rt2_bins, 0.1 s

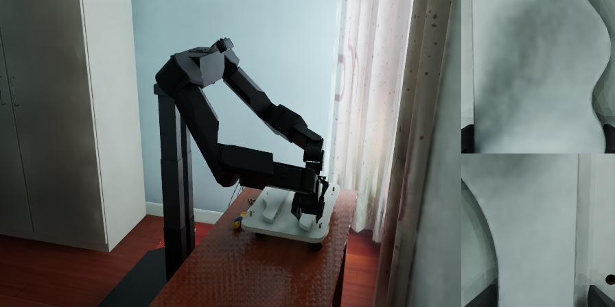R 568 -145 90, 0 35 -94, 100 0 0, 60. L 548 19 94, 2 -35 -94, -100 0 -2, 85. Base. Camera 760 -1604 863, -29 89 -34, 95 31 0

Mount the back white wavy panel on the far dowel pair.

0 128 128 128 128 128 128 210 128 128 128 128 128 128 142 128 128 128
